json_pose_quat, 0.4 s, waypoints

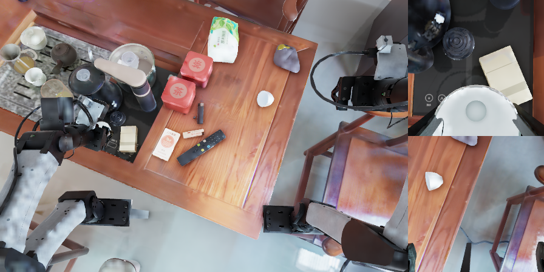R 273 -353 316, 47 -1 -88, 2 -100 2, 98. L 232 299 97, 44 -13 -89, -30 -96 0, 53. Camera -6 -11 819, 31 0 -95, 4 -100 1
{"right": {"position": [0.273, -0.353, 0.316], "rotation": [0.006, 0.970, 0.014, 0.241], "gripper": 0.098}, "left": {"position": [0.232, 0.299, 0.097], "rotation": [0.034, 0.961, -0.146, 0.234], "gripper": 0.053}}

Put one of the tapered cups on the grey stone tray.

{"left": {"position": [0.228, 0.313, 0.107], "rotation": [0.029, 0.964, -0.122, 0.233], "gripper": 0.050}}
